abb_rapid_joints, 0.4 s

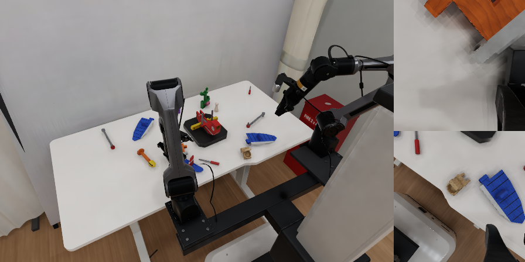R joints 56 48 -37 -10 60 23, 128 -175 261, 31 25 -92, 61 -79 -1, 28. L joints -13 118 -45 -2 21 50, 271 239 14, -1 -1 -100, -88 -48 1, 10. Camera -392 449 840, 66 -33 -68, -45 -89 0
T_ROB_R: MoveAbsJ [56.5,47.7,-36.5,-10.3,60.1,23.2], vmax, fine, tool0;
T_ROB_R: g_MoveTo 28.2;
T_ROB_L: MoveAbsJ [-13.4,117.6,-44.9,-2.3,20.9,50.0], vmax, fine, tool0;
T_ROB_L: g_MoveTo 9.7;

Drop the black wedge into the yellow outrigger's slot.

T_ROB_R: MoveAbsJ [53.2,47.7,-36.9,-6.8,57.5,10.7], vmax, fine, tool0;
T_ROB_R: g_MoveTo 32.6;
T_ROB_L: MoveAbsJ [-14.1,112.8,-44.7,-1.4,24.5,49.3], vmax, fine, tool0;
T_ROB_L: g_MoveTo 0.0;
